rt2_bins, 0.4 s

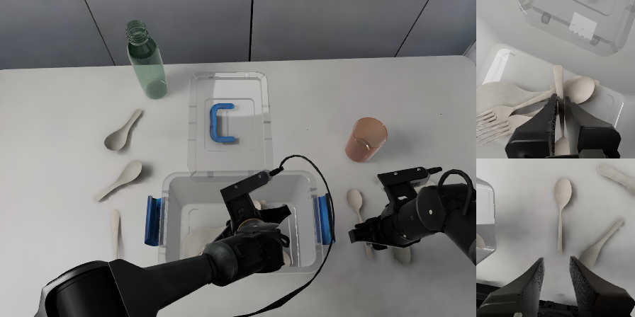R 202 -262 88, 4 8 -100, 14 -99 -8, 35. L 249 -11 46, 39 9 -92, 42 -90 9, 7. Camera 45 10 834, 40 -2 -92, -5 -100 0

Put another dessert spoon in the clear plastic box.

0 128 128 125 128 127 128 157 128 128 128 128 128 128 255
